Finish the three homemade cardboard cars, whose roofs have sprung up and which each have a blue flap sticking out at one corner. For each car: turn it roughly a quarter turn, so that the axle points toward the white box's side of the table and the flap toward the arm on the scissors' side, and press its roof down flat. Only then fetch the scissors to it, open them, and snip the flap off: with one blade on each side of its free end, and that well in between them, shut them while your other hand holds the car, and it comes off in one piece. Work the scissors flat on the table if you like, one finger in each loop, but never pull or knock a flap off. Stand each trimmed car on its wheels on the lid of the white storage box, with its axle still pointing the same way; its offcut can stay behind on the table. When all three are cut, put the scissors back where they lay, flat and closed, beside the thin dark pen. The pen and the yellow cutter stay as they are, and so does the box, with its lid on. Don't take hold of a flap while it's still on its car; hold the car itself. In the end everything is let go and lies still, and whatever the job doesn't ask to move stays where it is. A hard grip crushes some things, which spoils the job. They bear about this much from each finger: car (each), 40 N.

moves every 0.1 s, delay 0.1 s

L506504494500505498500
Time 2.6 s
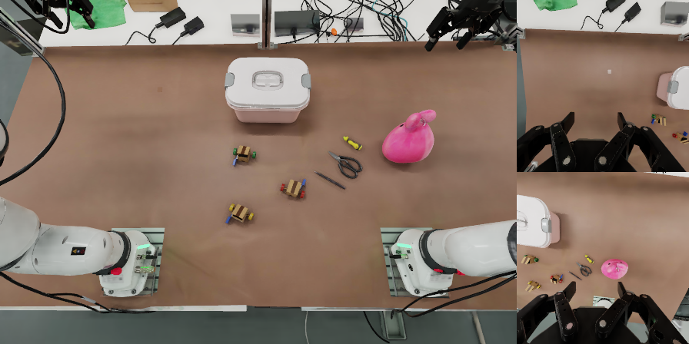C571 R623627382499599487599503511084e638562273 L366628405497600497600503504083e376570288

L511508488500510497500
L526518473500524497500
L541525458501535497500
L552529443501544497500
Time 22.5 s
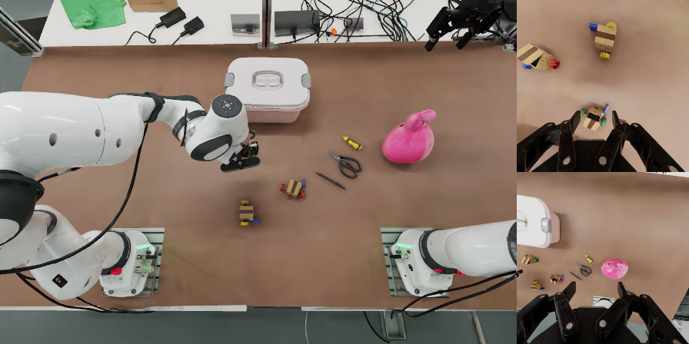C571 R623627382499599487599503511084e638562273 L479705336501600502401501485064e402570276

L510518541498531501507
L511516526499519500500
L512512513499510500500
L511509506499505500500
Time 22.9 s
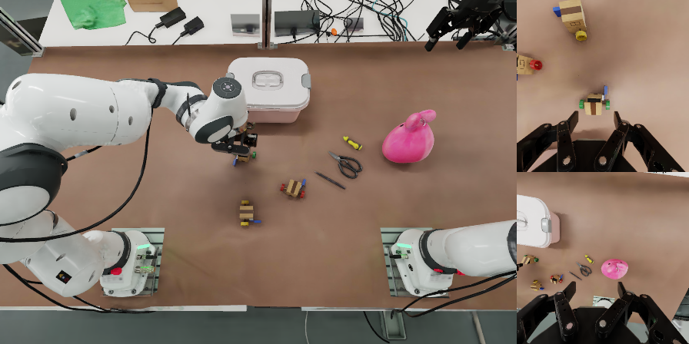C571 R623627382499599487599503511084e638562273 L478707348500600501402500517070e405573283

L510507505
L508507505
L507507505
L506507505
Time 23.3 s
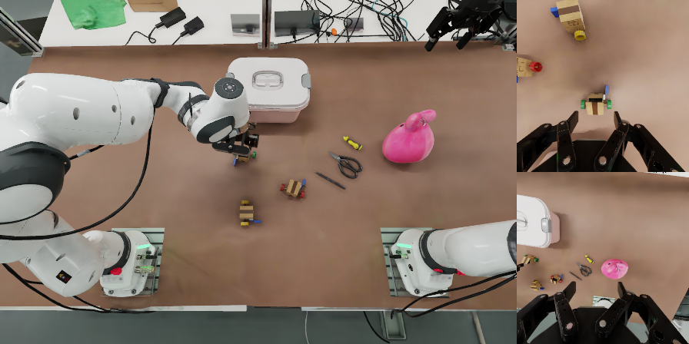C571 R623627382499599487599503511084e638562273 L479708348500600501402500520070e405574284

L506507505
L505506504
L503504503
L501502501
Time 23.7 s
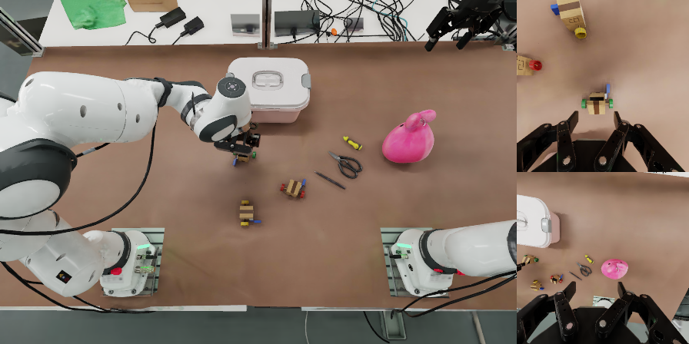C571 R623627382499599487599503511084e638562273 L481709349500600500402500520070e406575286

hold
L499498499
L499497499
L498497499
L498498499
L498498499
L498498499
L498498499
L498498499
L498502495
L498506491500498500500
L497518489
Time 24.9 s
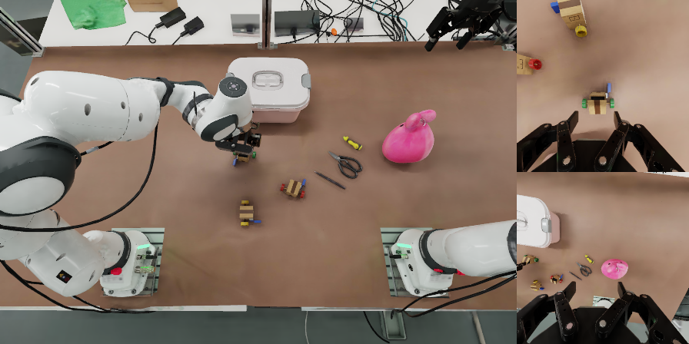C571 R623627382499599487599503511084e638562273 L481710350500600500402500521070e407576287

L497529487
L499533490501497499500
L503535494501497499500
L505529497501497499500
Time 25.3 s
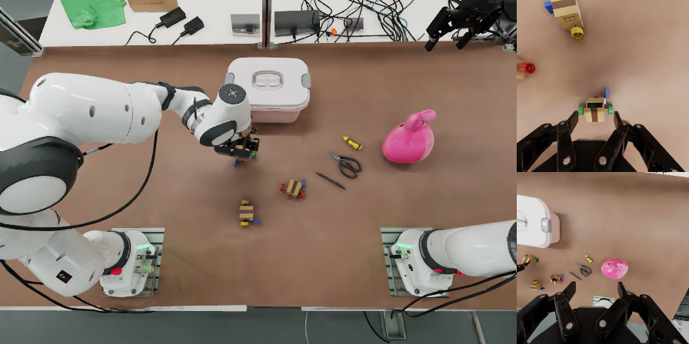C571 R623627382499599487599503511084e638562273 L479715347499600499402499521070e407576288

L506522499
L506515500
L506511501501498498500
L506510502501498498500
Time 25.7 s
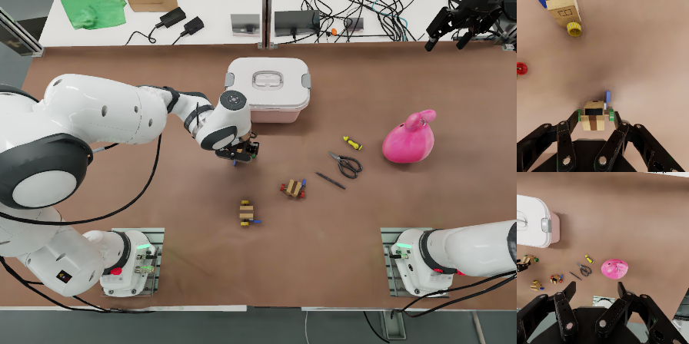C571 R623627382499599487599503511084e638562273 L479720346499600499402499520070e409578290

L506511501501498498500
L506511501
L506512501
L505511501
L505511501
L505510501501498499460
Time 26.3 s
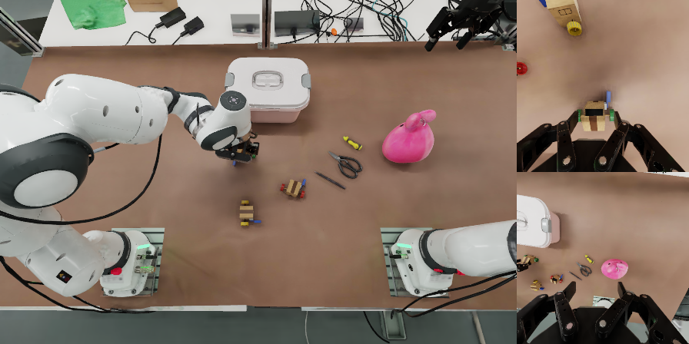C571 R623627382499599487599503511084e638562273 L479720346499600499402499520070e409579290

L505510502501498499460
L504509501501498499460
L503506501501498500460
L502504501501499500460
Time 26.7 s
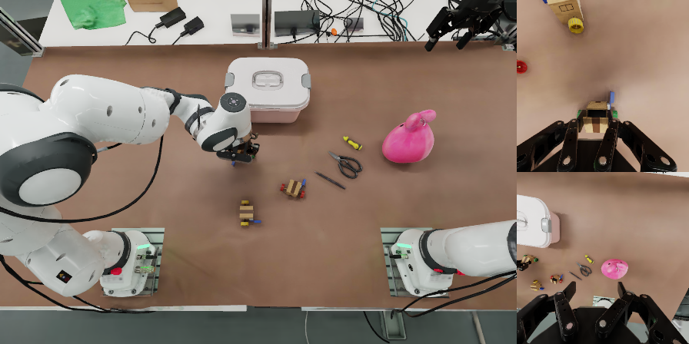C571 R623627382499599487599503511084e638562273 L480722346500600499402500519044e410579291

L501504501501500500460
L501504501501500500460
L501504501
L501504501
L501504501
L501504501
L501504501
L501504501
L501503501
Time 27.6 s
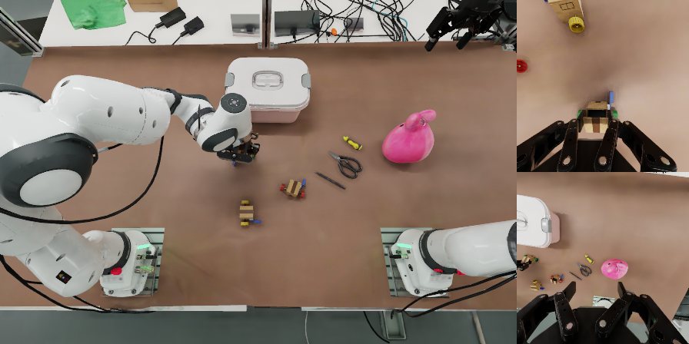C571 R623627382499599487599503511084e638562273 L480722346500600500402500519044e410579290

L500502501
L500497500
L500493500
L500492500
L500491500
L500491500
L500491500
L500491500
L500491500
L500491500
L500491500
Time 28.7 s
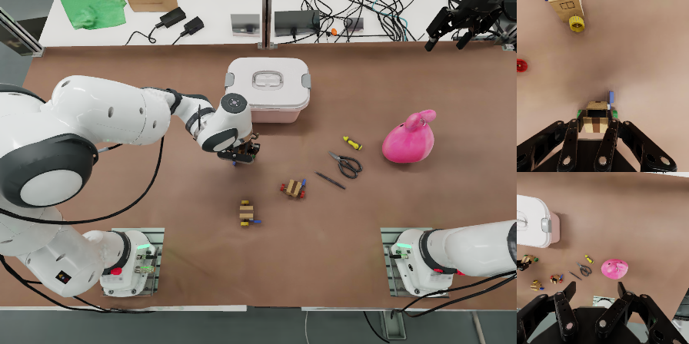C571 R623627382499599487599503511084e638562273 L481721346500600500402500519044e410579290

L499492499
L498494498
L497496497
L497498496
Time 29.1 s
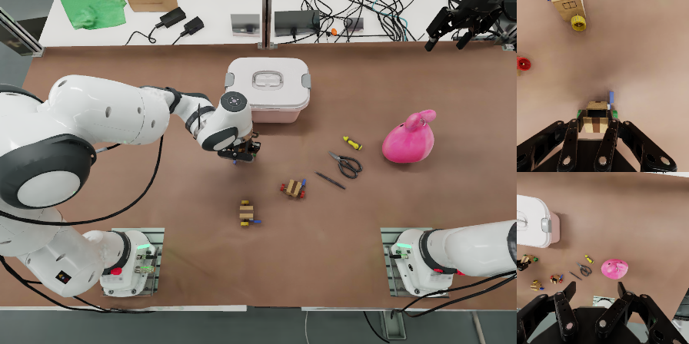C571 R623627382499599487599503511084e638562273 L481720347501600501402501519044e410579290

L497500496
L498500497
L499501497
L499501498
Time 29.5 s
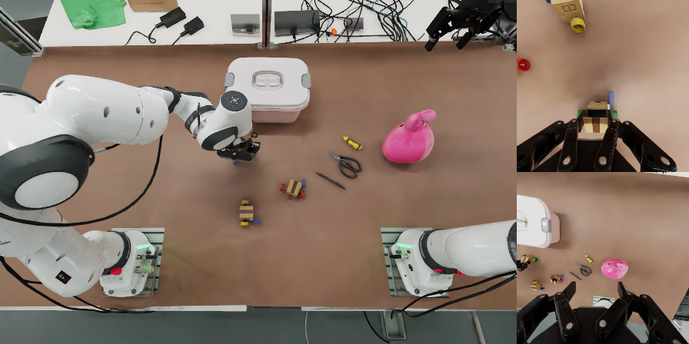C571 R623627382499599487599503511084e638562273 L481719347500600501402500519044e409578289

L499501498
hold
hold
hold
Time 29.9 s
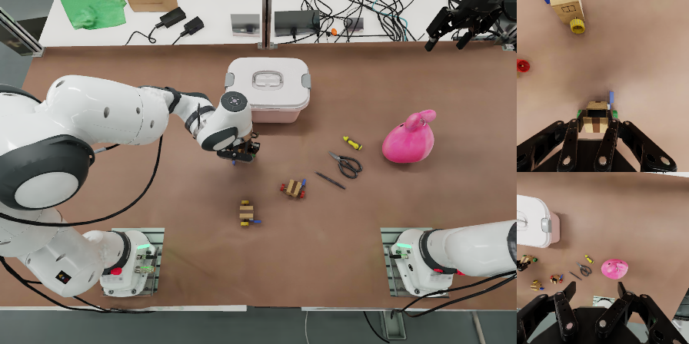C571 R623627382499599487599503511084e638562273 L480720346500600500402500519044e409578289

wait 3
L501498501500495500490
L501498501500489500490
L501498502500476500490
L501498502500465500490
L502498503500456501490
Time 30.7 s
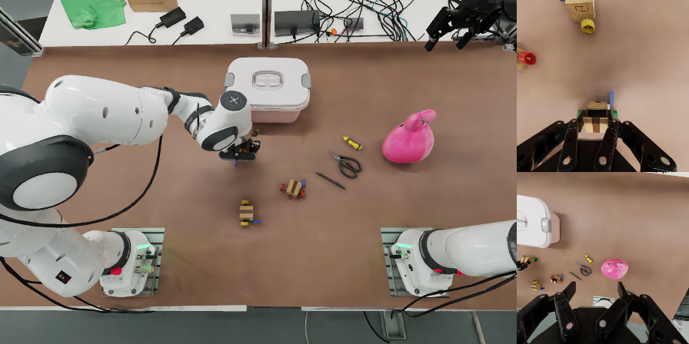C571 R623627382499599487599503511084e638562273 L481719346501600500400501503044e409578289

L502499504500452501490
L502499505500450501490
L503500506500449501490
L503500508500448502490
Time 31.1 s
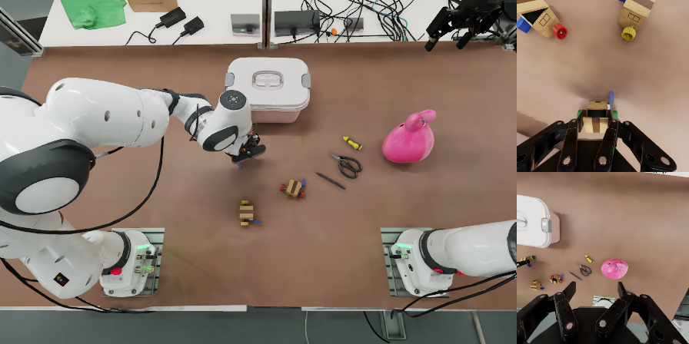C571 R623627382499599487599503511084e638562273 L481719346501600499411501454044e411578288

L504500509500448502490
L505500509500448502490
L506500509500448502490
L505503509500451502490
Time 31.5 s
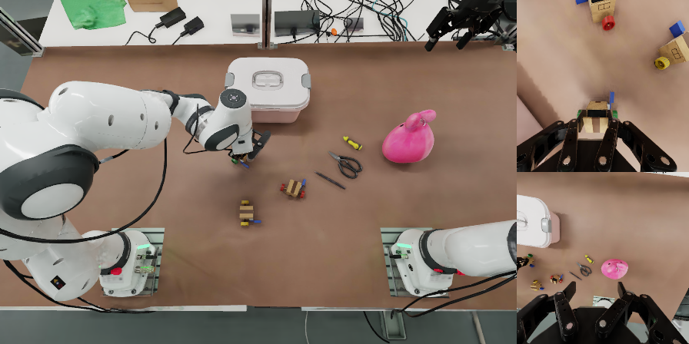C571 R623627382499599487599503511084e638562273 L481718346501600499450500414043e412578286

L505506509500453502490
L505510510501464502490
L505512510501474502490
L505513509500486501490
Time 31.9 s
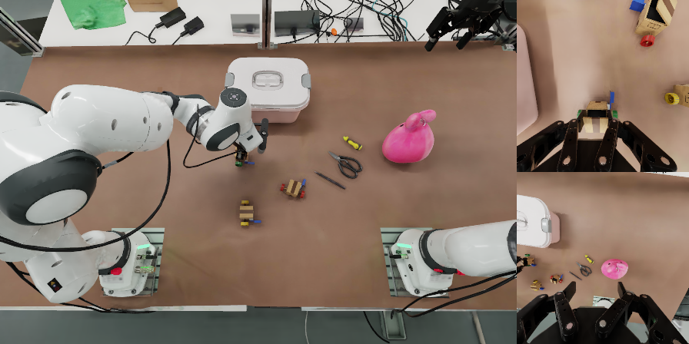C571 R623627382499599487599503511084e638562273 L481718346501600500493500400043e414578284

L505514509500493501490
L505514510501497501490
L505513510
L505512511501499502516
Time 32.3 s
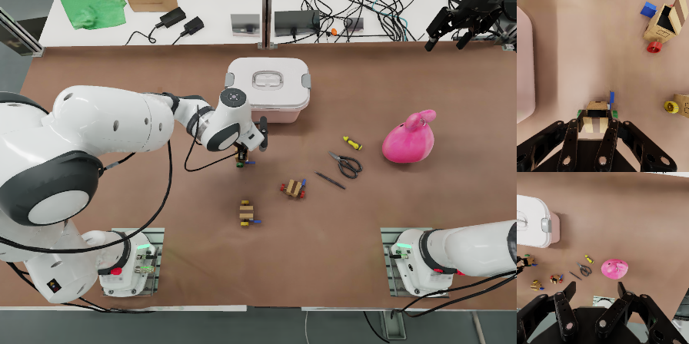C571 R623627382499599487599503511084e638562273 L481719346501600499502499400043e414578284

L506512511501500501516
L506512511501500501516
L506511510501500501513
L506509508
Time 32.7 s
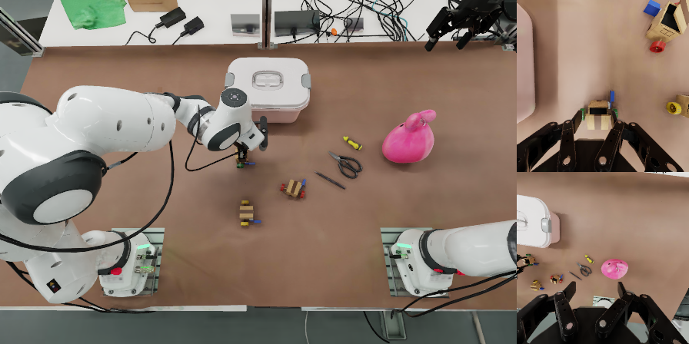C571 R623627382499599487599503511084e638562273 L481720347500600499503499400059e415579285

L504506505
L502502502
hold
L499497500
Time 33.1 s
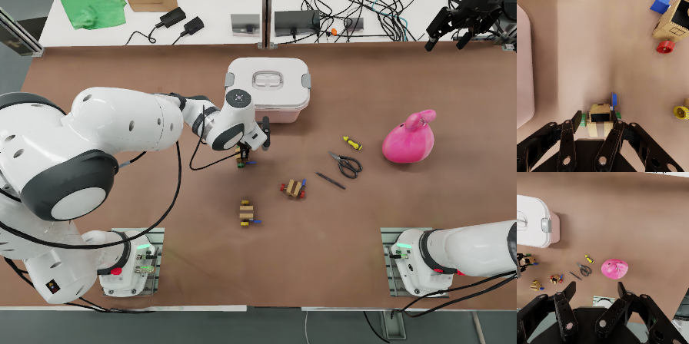C571 R623627382499599487599503511084e638562273 L483723349500600500502500400060e418581286

L498496499
L498497499
L498497498
L498492498
L498487498
L498474498
L497462498
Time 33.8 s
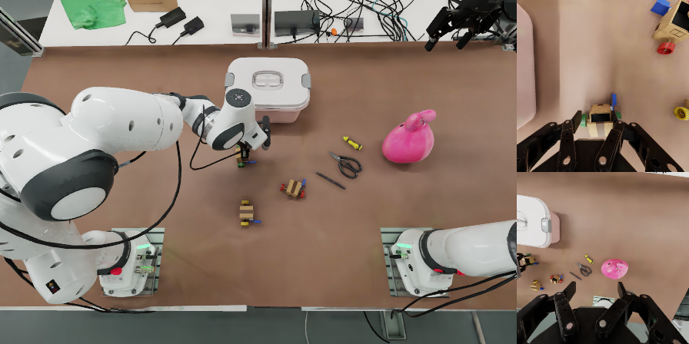C571 R623627382499599487599503511084e638562273 L483722349500600500503500400060e417581286

L494464496
L490470494
L489481494499500502460
L488491493499500502460
